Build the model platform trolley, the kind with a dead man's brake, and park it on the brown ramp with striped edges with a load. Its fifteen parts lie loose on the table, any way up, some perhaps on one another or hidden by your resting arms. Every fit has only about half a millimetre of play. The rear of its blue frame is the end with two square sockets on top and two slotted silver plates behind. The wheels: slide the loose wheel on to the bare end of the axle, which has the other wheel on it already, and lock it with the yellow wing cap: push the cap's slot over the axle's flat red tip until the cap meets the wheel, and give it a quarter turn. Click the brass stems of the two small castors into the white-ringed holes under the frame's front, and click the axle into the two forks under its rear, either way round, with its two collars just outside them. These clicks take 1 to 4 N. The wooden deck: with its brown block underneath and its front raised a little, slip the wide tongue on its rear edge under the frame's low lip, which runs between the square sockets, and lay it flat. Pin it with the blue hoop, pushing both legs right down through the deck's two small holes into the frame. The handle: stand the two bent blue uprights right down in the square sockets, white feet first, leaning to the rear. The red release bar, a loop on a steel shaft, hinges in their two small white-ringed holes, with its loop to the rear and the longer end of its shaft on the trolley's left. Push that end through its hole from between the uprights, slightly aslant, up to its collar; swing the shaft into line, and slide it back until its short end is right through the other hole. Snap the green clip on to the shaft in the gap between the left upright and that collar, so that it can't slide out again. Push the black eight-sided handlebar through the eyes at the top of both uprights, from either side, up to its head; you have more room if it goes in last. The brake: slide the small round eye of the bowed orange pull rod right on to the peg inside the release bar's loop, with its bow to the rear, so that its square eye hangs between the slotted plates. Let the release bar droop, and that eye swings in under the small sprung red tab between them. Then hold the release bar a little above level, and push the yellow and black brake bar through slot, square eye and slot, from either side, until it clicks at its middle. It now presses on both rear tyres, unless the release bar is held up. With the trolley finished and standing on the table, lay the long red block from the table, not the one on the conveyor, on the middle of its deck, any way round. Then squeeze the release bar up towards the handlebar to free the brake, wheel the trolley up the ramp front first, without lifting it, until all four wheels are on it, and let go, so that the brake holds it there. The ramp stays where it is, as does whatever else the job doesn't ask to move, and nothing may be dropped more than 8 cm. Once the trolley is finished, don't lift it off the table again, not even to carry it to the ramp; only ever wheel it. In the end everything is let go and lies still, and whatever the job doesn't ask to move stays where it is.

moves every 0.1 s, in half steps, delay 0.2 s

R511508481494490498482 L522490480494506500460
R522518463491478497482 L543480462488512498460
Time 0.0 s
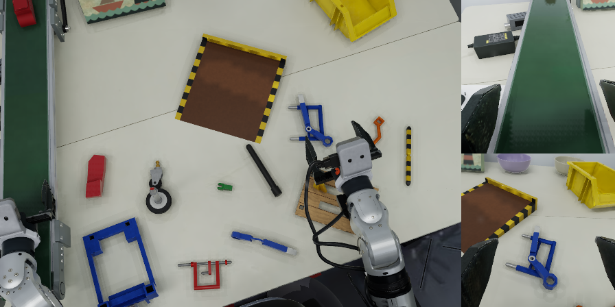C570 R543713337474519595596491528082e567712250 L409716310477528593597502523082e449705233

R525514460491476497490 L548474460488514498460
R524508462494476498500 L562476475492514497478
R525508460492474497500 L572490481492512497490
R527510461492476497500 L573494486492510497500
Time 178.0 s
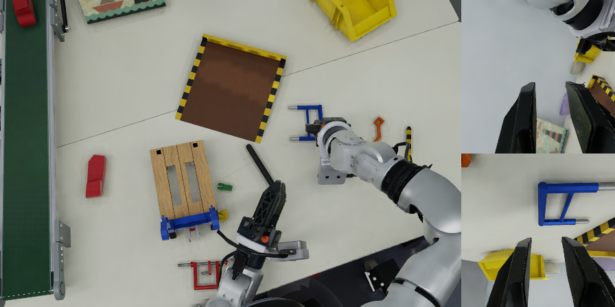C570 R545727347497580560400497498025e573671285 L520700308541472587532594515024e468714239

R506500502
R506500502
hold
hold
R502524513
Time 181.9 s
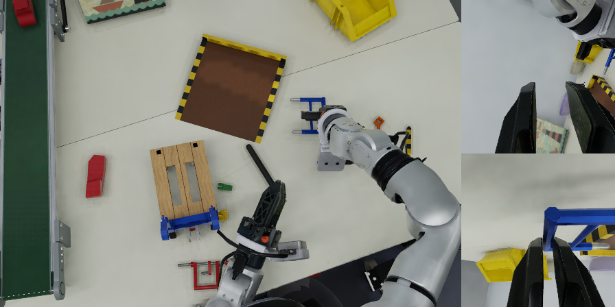C570 R546727354497579561400493505008e569673288 L520700308541472587532594515024e468714239

R496460505497536533493
R497462503495536532493
R496466499493536531493
R496466494490536533493
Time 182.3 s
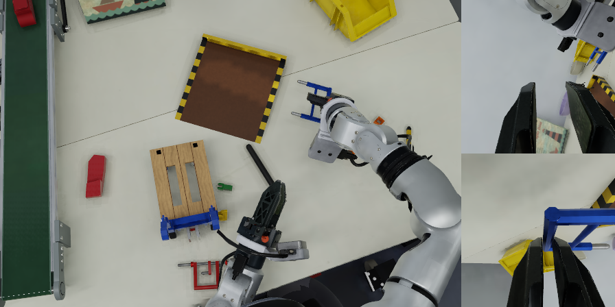C570 R547720356497579561407476527008e570671288 L520700308541472587532594515024e468714239

R495468490489534532493
R496472486487534531493
R493474483484532533493
R492476480482532532493
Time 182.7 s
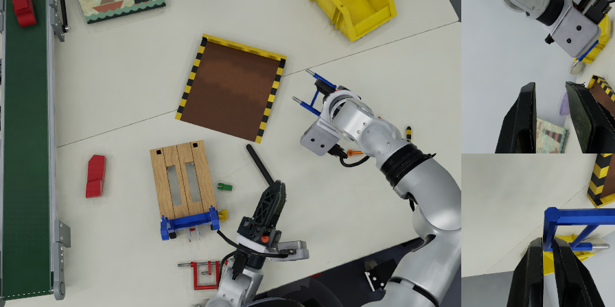C570 R547715354496583556420464548008e571670287 L520700308541472587532594515024e468714239

R490480475478530532493
R487480472476530532493
R484478469476528532493
R480478465474526531493
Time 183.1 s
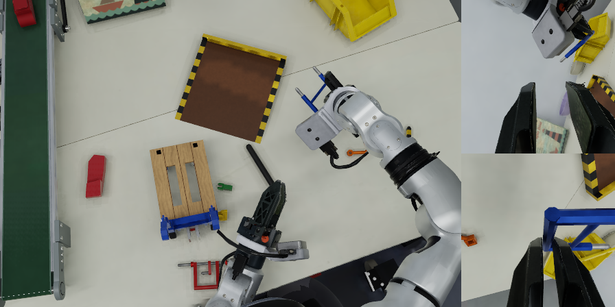C570 R546712350491587548436458564008e572669287 L520700308541472587532594515024e468714239

R477480462472522530493
R476480460470522532493
R474478455468520531493
R473476452468518531493
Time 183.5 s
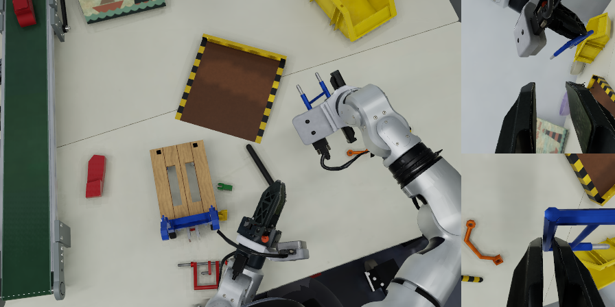C570 R543709343481592534457461581008e573668286 L520700308540472587532594515024e468714240

R470476453469514527493 L506472508500500500540
R472478454470510525493 L508442518500500500540
R477482462476508521493 L506434519501498498540
R476480460476506521493 L509448535500498500524
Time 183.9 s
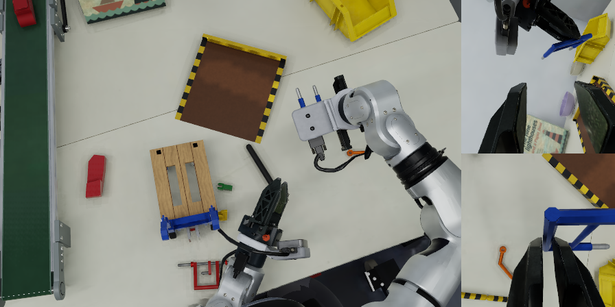C570 R539706336470593521470470591008e573666286 L521698309541473587532594514048e468714241

R476478460476506521493 L513464547500496500512
R477480462476504519493 L512478551
R480480467479502516493 L506510538
R484484473485502514493 L502526524
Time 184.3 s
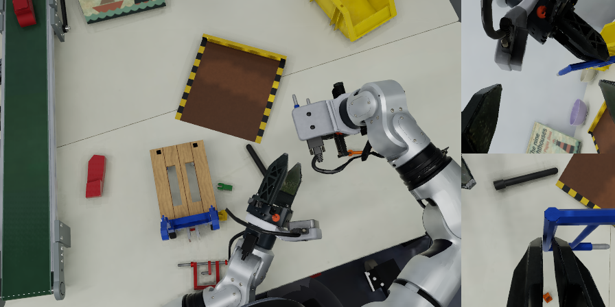C570 R534702328458590507478482596008e574666285 L524687316540471587533593516080e472711248

R487486478488502511493 L502530518
R490490481489500507493e504482495 L504524514
R493494485490500505493e501480496 L502520511
R495498485490500505493 L501518509
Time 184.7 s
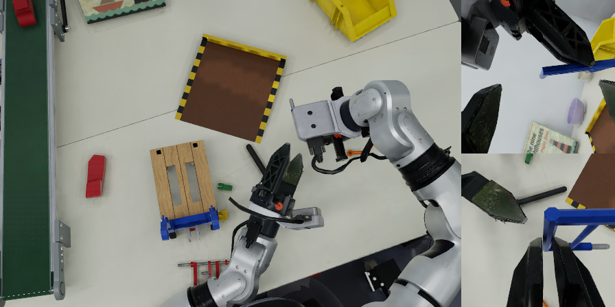C570 R532699324452588501480488597008e574665285 L525691319540472587532594515080e474710250

R495504485490500505493 L501516509
R494498487492500506493 L502516507
R496496488494502504493 L502514507
R496498492 L501510504
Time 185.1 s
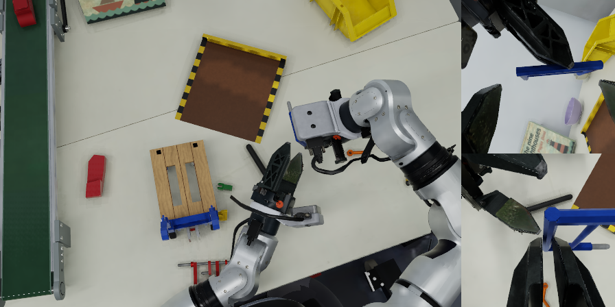C570 R530698322450586497480492598008e574662284 L526695320540472587532594515080e475710250

R498498495 L501506504
hold
hold
hold
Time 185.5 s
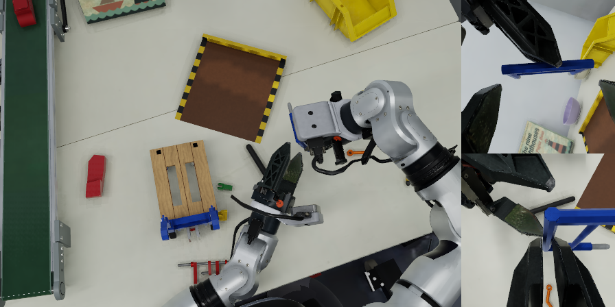C570 R530698321449586496481494598008e575662284 L526697321540472588531594515080e475711250

hold
hold
hold
hold
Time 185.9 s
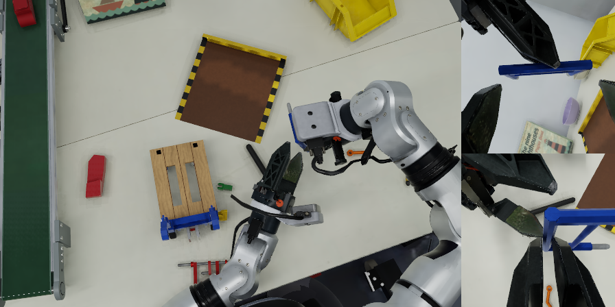C570 R530698321448586496481494598008e575662284 L526696321539472588532593515080e476710251

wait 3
L507494511
L513488522501502496500
L514488526
L507496517
L504498514
L505496515
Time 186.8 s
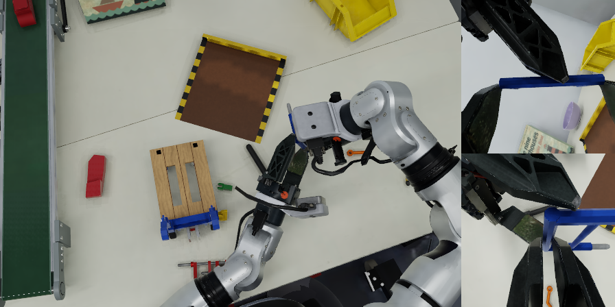C570 R530698321448586496481494598008e575662284 L528695325540471587534593515080e478709253

L507494517501502498500
L504496512
L504496512
L506494513
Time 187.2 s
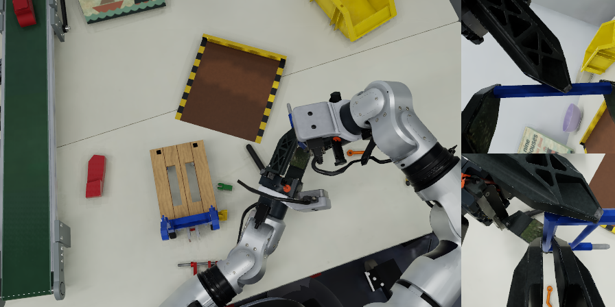C570 R530698321448586496481494598008e575662284 L529694327540471587535593515080e480707254

L506494513
L501498509
L501498504
L499498502502500501460
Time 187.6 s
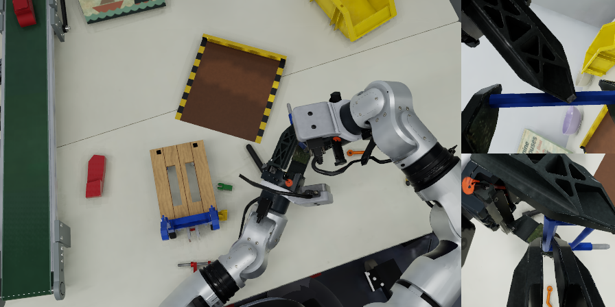C570 R530698321448586496481494598008e575662284 L530693329540471587535592515080e481707256

L500496500502500501460
L500498500501500503460
L500498500501500503460
L502498501502500501460
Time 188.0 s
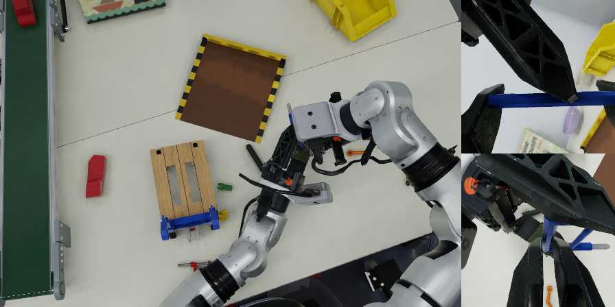C570 R530698321448586496481494598008e575662284 L530693329540470587535592515076e481706256

hold
hold
hold
hold
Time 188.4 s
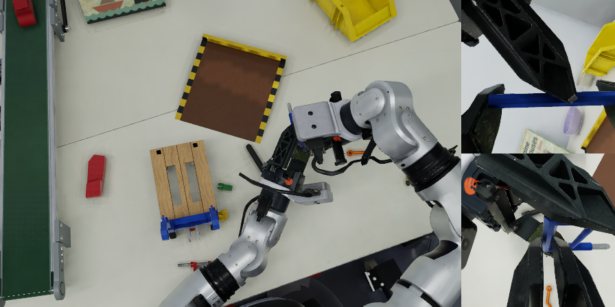C570 R530698321448586496481493598008e575662284 L530693329540470587535592516076e481706256

R500500500500500500517
R502500501500502500517
R502500501500500500512
hold
hold
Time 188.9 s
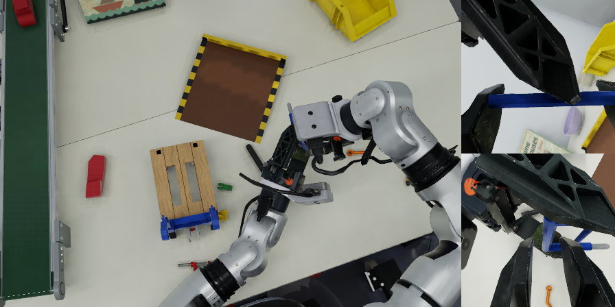C570 R530698321448586496482493598023e575662284 L530693329540470587535592516076e481706256

hold
R510486501
R520470503
R525458502501502498500
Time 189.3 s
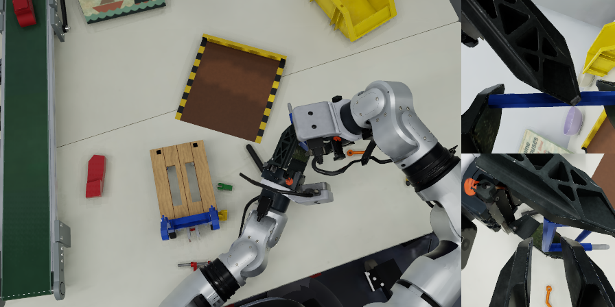C570 R531698321448586496481494598023e575662284 L530693329540470587535592516076e481706256

R527454503
R518470502 L476482508494490492490
R509488503 L451464519489480483490
R501496503e499484496 L449462518490478481490
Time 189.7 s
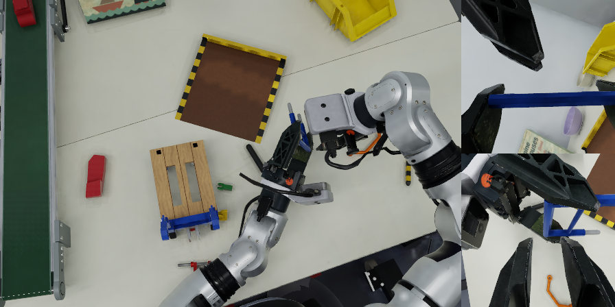C570 R534691321449586496482494598023e575659283 L530693329539470587535592516076e481706256

R499496502e499482496 L442466520488476479490
L435464521487474478490
R501508498 L445470517488480481490
L441472515487478478490
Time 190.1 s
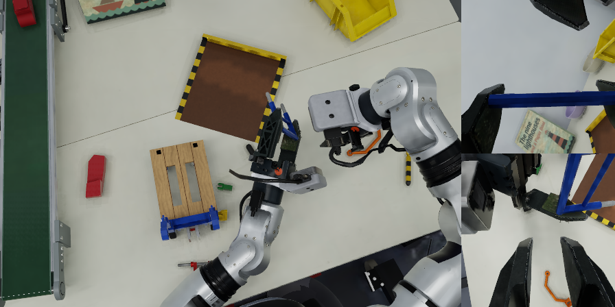C570 R535690321449586496482494598023e575657282 L520686333522472593544589516076e482706257

L433474516485476476490
L447480511488480481490
L444484510486480480490
L437486509483476477490
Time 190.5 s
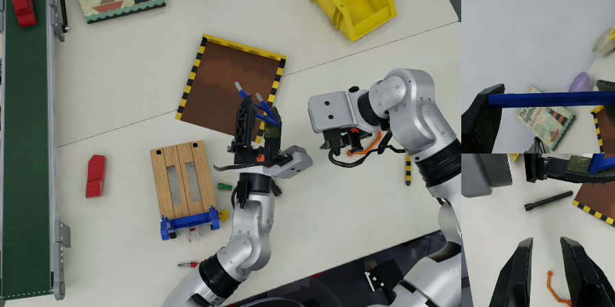C570 R535690321449586496482494598023e575657282 L509681335506477597552584517076e483704258

Re499484496 L425486509481472470490
Re499484496 L423492509479472469490
R503506499 L424502505477472469490
R503510499 L430508500477474469490
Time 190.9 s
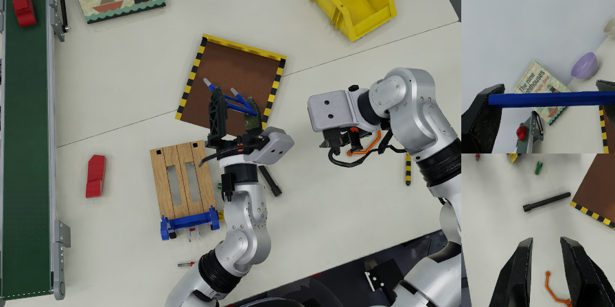C570 R535689322449586497482492598023e575656282 L498677337488487598562576518076e485701260

L433518497475476468490
R499496502 L438522495476476466490
R497496501 L447526494474478465490
L451532493474480465490
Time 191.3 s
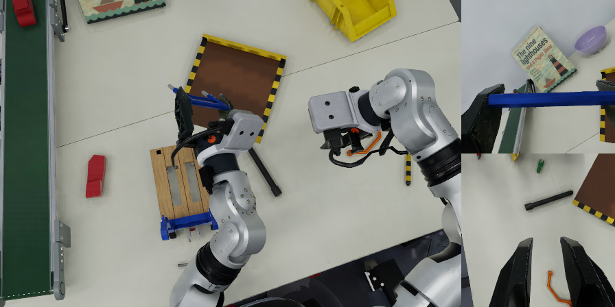C570 R535690321449586496482494598023e575655282 L487678337473502596572566519076e486698263

L456540493472482467490
L463542491473484467490
Re499488496 L469542491472486467490
Re499486496 L474546491472486465490
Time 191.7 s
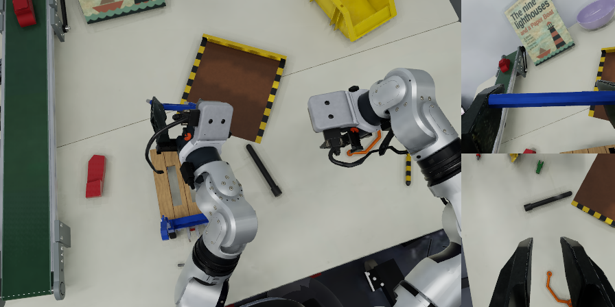C570 R535690321449586496482494598023e575655282 L478683335462525589584550521076e489693265

R503504499 L482548491472488465490e516476508
R504508499 L488552492472490465490
L486550491473490467490
L490550492473492467490
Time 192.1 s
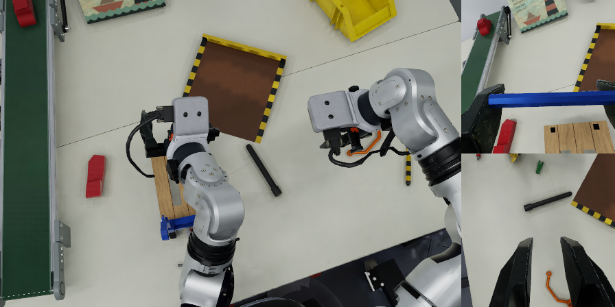C570 R535690321449586496482494598023e575654281 L475691333464548580592533521076e490689267

L500552494474496465490
L510552497473498463490
L509534499483500477490
L513530500485502482490
